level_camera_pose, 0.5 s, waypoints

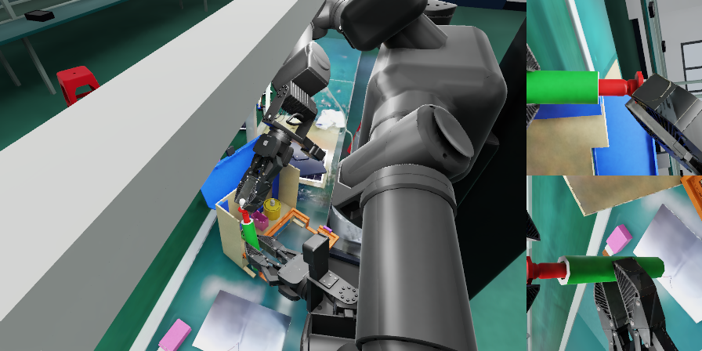R -37 485 422, -47 64 -60, 48 -39 -79, 37. L -22 578 380, -69 19 70, 72 11 68, 27. Camera 788, 0 69 73, 100 0 0
R491621355453564440548461421037 L494644345431519570572511568027

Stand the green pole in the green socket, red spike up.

R488617355453564440550463422019 L494644345431519570572511568014
